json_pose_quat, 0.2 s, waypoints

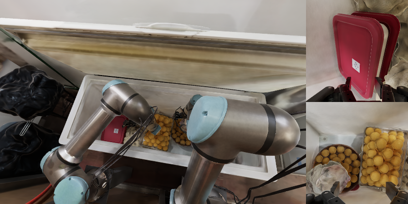R 452 -151 470, -10 15 -98, 3 99 15, 87. L 384 312 265, -41 71 -57, 11 -59 -80, 50. Camera 182 -47 1456, 36 12 -92, 15 -99 -7
{"right": {"position": [0.452, -0.151, 0.470], "rotation": [0.052, -0.010, -0.996, -0.075], "gripper": 0.087}, "left": {"position": [0.384, 0.312, 0.265], "rotation": [0.432, -0.875, -0.142, 0.165], "gripper": 0.050}}

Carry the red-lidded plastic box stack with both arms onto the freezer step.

{"right": {"position": [0.452, -0.151, 0.471], "rotation": [0.052, -0.008, -0.996, -0.073], "gripper": 0.088}, "left": {"position": [0.382, 0.311, 0.261], "rotation": [0.442, -0.870, -0.143, 0.165]}}
